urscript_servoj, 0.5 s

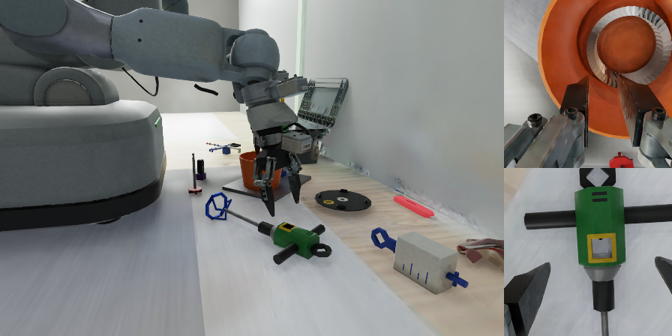R joints -80 74 32 102 82 -32 71, 297 -362 88, 16 -21 -97, -80 -59 0, 83. L joints 28 -73 46 -89 -122 28 -87, 329 8 121, 3 11 -99, -11 -99 -11, 21. Camera 107 -903 331, 21 94 -27, 98 -22 0
servoj([-1.4008, 1.2924, 0.5642, 1.7733, 1.4391, -0.5585, 1.2346]) # right
rq_move(47) # right
servoj([0.4906, -1.2682, 0.8007, -1.5495, -2.1250, 0.4879, -1.5248]) # left
rq_move(201) # left

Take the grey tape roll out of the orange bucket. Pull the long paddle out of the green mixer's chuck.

rq_move(49) # right
servoj([0.3770, -1.3017, 0.9204, -1.4753, -2.2160, 0.4921, -1.5076]) # left
rq_move(200) # left
